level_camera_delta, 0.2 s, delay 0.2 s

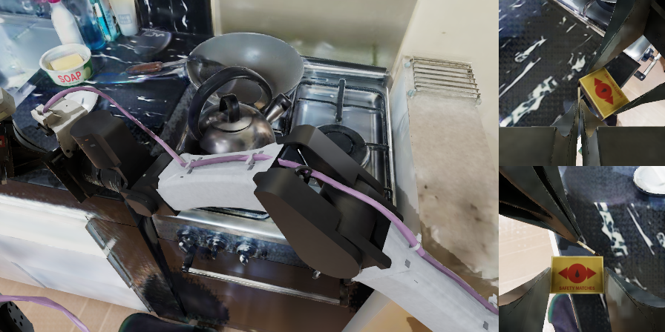R -323 490 397, -84 28 47, 50 1 87, 51. L -361 474 412, 80 39 45, 49 1 -87, 1. Camera 549, -1 77 63, 100 2 0

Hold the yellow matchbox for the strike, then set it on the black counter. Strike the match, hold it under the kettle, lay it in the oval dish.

R532489559502510504489 L503504496497499498499
